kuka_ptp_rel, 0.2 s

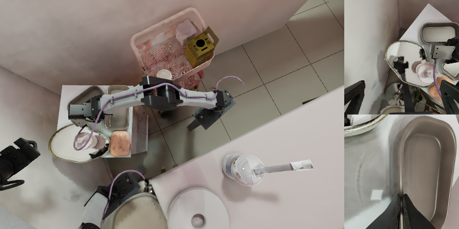R joints 56 146 118 -35 17 -41, 368 156 140, 49 21 -85, 87 0 50, 3. L joints 12 74 90 -80 7 12, 272 349 422, 45 -3 -89, -3 -100 1, 90. Camera 2 -3 969, 12 -14 -98, -65 -76 3

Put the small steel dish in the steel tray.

R: PTP_REL {A1 -1.45, A2 -8.34, A3 -13.07, A4 5.87, A5 -4.54, A6 -7.36}
R: GRIP(0.0)
L: GRIP(89.6)
